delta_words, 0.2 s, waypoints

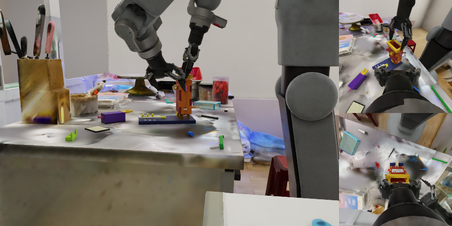R 52 76 1149, -28 96 -6, 11 -3 -99, 94. L 8 112 1056, 36 71 60, 87 -1 -50, 99. Camera 236, 0 18 98, 100 0 0

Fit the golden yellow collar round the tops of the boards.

R right 3 down 4 tipaway 1 tipleft 1 close 41 L right 0 tipaway 0 open 1
